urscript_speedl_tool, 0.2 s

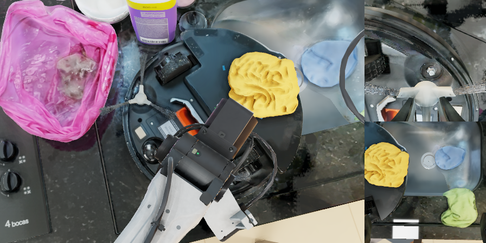R 292 487 188, -13 89 44, 97 1 26, 98. L 29 693 72, 6 100 6, -81 8 -59, 22. Camera 790, 0 97 24, 100 0 0

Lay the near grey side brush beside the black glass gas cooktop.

speedl(in_tool([0.000, 0.000, 0.000, 0.00, 0.00, 0.00]), a=5) # right
rq_move(0) # right
speedl(in_tool([-0.002, -0.005, -0.003, 0.00, 0.00, 0.00]), a=5) # left
rq_move(255) # left
